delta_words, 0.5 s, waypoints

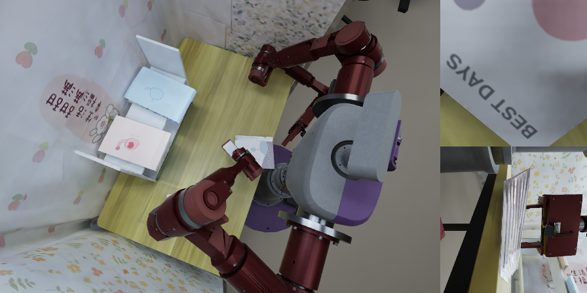R 313 1028 269, -64 0 -77, 0 -100 0, 92. L 86 1022 170, 8 99 8, 64 1 -77, 92. Camera 1043, 0 97 23, 100 0 0

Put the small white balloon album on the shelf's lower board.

R right 0 L right 26 up 1 away 18 tipaway 1 cw 2 tipright 1
